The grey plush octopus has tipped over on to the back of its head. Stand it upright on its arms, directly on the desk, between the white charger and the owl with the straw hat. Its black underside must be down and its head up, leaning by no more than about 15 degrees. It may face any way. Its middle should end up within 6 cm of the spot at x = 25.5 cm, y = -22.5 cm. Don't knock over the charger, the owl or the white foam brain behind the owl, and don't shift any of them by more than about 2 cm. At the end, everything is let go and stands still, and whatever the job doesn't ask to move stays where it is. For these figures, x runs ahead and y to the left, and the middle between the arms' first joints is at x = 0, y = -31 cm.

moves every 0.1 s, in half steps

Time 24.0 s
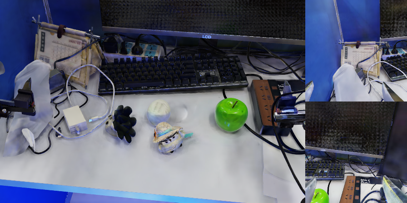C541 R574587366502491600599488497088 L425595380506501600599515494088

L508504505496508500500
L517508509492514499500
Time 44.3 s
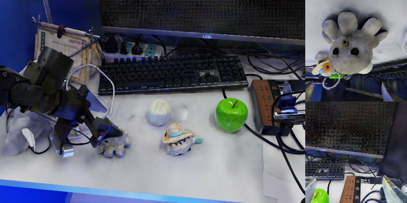C541 R574587366501491600599488497088 L478620372565569532452505588087

L457434468
L474468476496502502500
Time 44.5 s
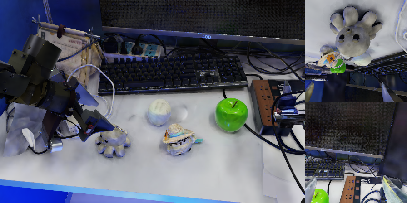C541 R574587366501491600599488497088 L475614370565569531452505588087

L489490487
L497502492
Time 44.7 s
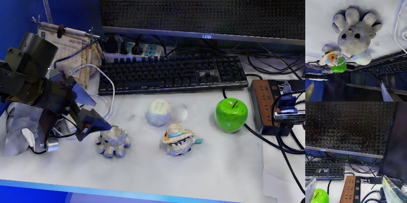C541 R574587366501491600599488497088 L474614370565570531452505588087

L499502494
hold
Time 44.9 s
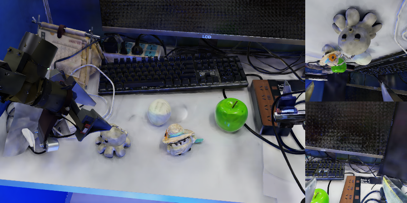C541 R574587366501491600599488497088 L474614369565570531452505588087

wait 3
L508500497501508510500
L516498499506516518500
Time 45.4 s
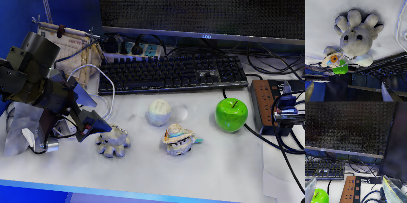C541 R574587366501491600599488497088 L475614369563572529455504589087

L536496503515534539500
L551496504523550556500
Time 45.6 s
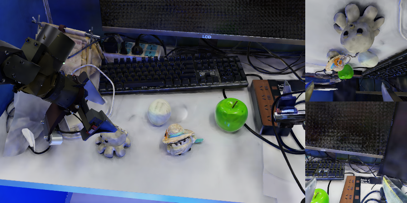C541 R574587366501491600599488497088 L480613369557578525467495594087

L567500504526572570500
L571506504525584576500
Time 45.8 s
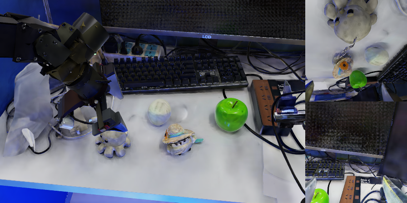C541 R574587366501491600599488497088 L488613369545587519493483598087

L572514502517596575500
L568516500509600574500
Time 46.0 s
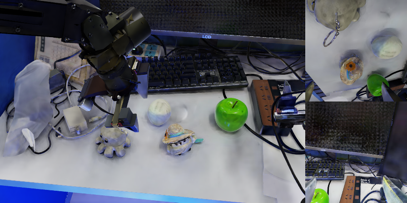C541 R574587366501491600599488497088 L497614370529595511527481594087

L566522500502604564500
L566524498495606559500
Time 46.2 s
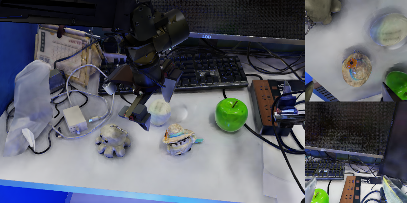C541 R574587366501491600599488497088 L505616371514599504559489580087

L556526499494592543500
L546524496495576531500
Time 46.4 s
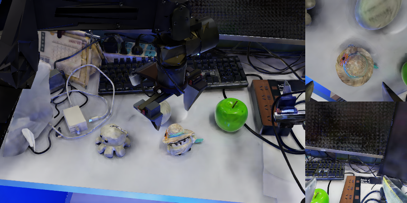C541 R574587366501491600599488497088 L512619370503600499579498561087

L528514498497548516500
L514510501501528510500
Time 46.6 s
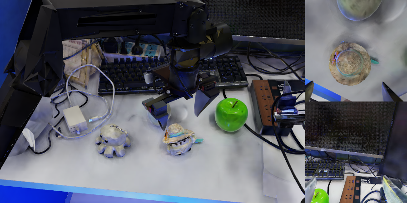C541 R574587366501491600599488497088 L515621370500600497587501549087

L500502502503512506500
L496500504502504504500
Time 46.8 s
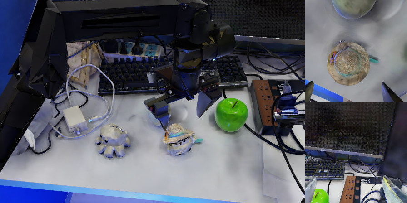C541 R574587366501491600599488497088 L516621370499600497589502546087

L494498503
L492498503
L492500503
L492500503
L492500503
L492498503
L492500503
L492500503
L492498503
L492500503
L492500503
L492500503
L492498503
L492498503
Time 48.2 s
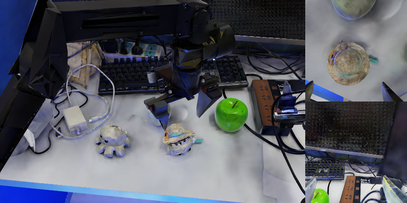C541 R574587366501491600599488497088 L516621370499600498589502546087

L494500503
L494500503
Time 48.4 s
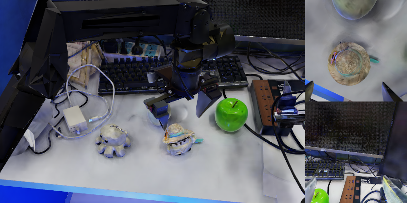C541 R574587366501491600599488497088 L516621370499600498589502546087

L494498503
L494498503
L494498503
L496498502
L496498502
L494498505
L496498502
L494512505
L495524507
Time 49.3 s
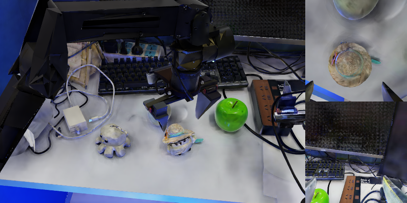C541 R574587366501491600599488497088 L515622370498600497589503546087

L495542507
L497550508
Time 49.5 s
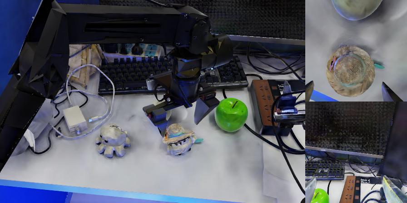C541 R574587366501491600599488497088 L515627370497600497589504546087

L499548508
L501542508
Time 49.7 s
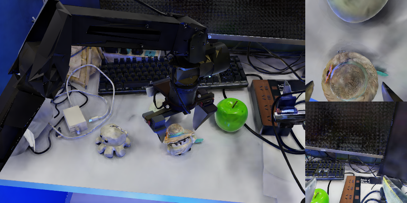C541 R574587366501491600599488497088 L515632370498600497589503546087

L501528506
L499518506
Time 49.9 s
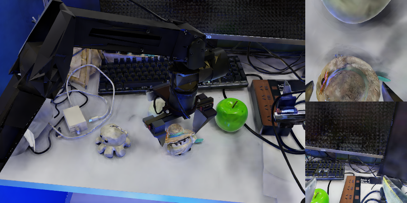C541 R574587366501491600599488497088 L515634370498600497589503546087

L499506506504500502495
L496504504502500504495
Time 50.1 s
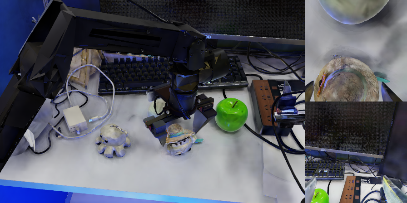C541 R574587366501491600599488497088 L515635370498600498589502546084

L494502505502500504490
L494502503502500502490
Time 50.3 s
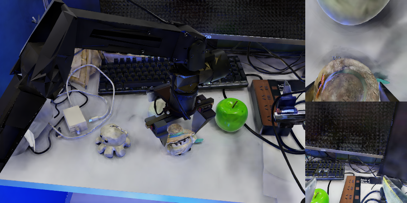C541 R574587366501491600599488497088 L515635370498600498589503546077

L496500504502500502490
L496498504502500502492
